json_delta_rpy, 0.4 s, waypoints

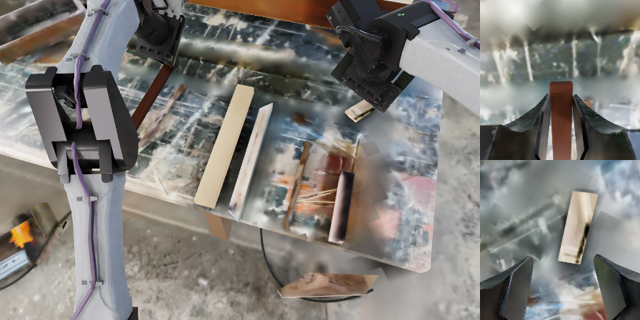R 498 -83 66, 50 -31 -81, -64 -76 -10, 70. L 588 335 51, 49 -15 -86, -34 -94 -3, 25. Camera 45 115 624, 46 7 -89, 6 -100 -4

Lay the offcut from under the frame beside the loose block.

{"right": {"position": {"x": 14.3, "y": -23.1, "z": 2.3}, "rotation": {"roll": -1.5, "pitch": -1.4, "yaw": -1.5}, "grip": 0.82}, "left": {"position": {"x": 1.8, "y": 0.1, "z": 20.5}, "rotation": {"roll": 0.1, "pitch": -1.1, "yaw": 0.0}, "grip": 0.00}}
